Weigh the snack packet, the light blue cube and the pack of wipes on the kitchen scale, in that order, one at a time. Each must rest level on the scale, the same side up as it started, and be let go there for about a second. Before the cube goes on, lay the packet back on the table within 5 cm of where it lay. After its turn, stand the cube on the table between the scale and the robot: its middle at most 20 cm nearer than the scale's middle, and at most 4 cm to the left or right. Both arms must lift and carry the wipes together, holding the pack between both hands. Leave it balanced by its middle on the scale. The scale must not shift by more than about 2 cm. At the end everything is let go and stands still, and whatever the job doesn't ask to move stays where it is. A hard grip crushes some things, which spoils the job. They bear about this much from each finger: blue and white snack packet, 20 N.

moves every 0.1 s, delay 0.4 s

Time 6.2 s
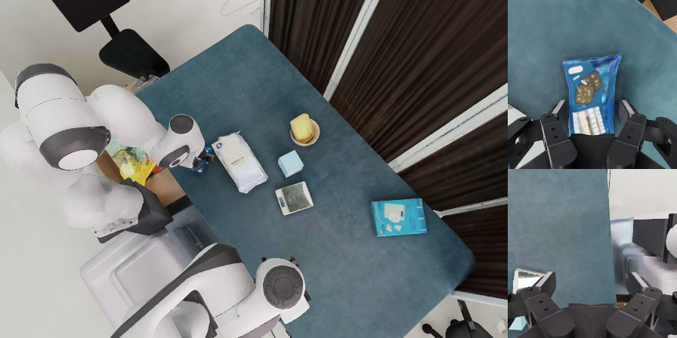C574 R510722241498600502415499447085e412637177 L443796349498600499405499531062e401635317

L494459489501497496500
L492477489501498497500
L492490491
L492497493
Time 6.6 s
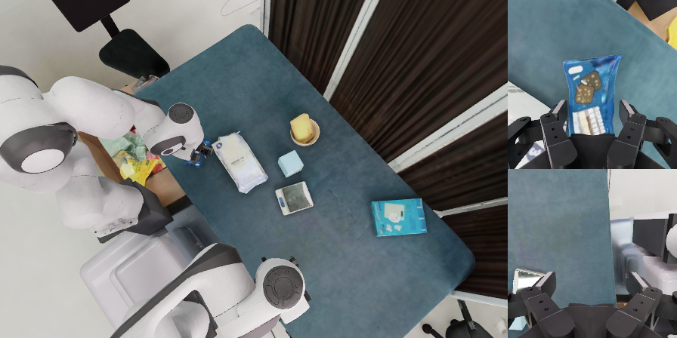C574 R510722241498600502415499447085e412637177 L444783352497600499405497532062e388631313

L493499495
L494498496
L496497496
L498497497
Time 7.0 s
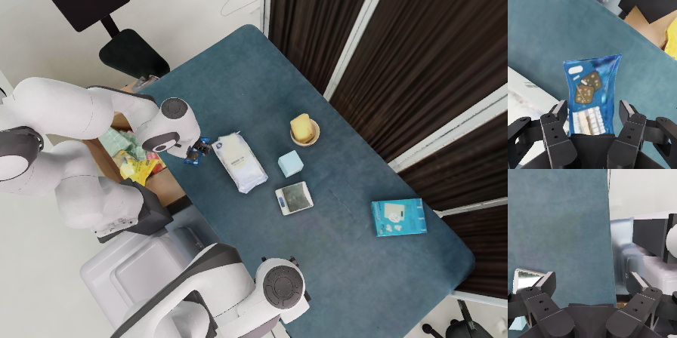C574 R510722241498600502415499447085e412637177 L443775350500600499405500532062e376629309

L500497497
L501498498
L502500499
L502501500
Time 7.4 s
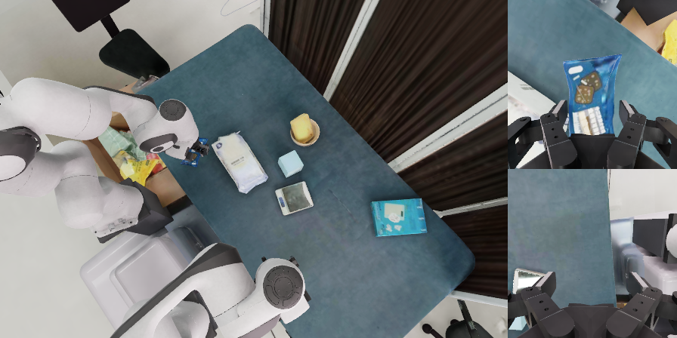C574 R510722241498600502415499447085e412637177 L442776349499600500405499531062e375629309

L502502500
L502502500
L502502500
L502502501
